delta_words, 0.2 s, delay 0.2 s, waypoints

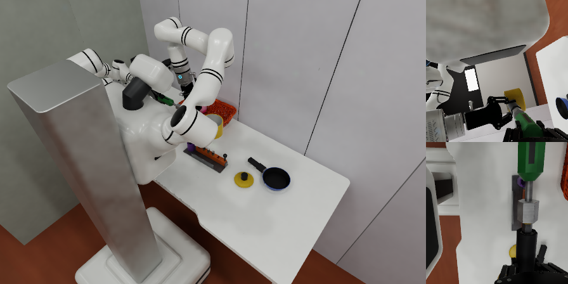R -67 703 832, 23 96 -17, 60 0 80, 26. L -211 705 939, 73 3 -68, 12 98 18, 28. Camera 1027, 0 72 70, 100 0 0

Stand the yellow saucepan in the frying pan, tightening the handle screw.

R right 0 tipaway 0 close 26 L right 1 near 1 tipaway 32 tipright 24 close 27
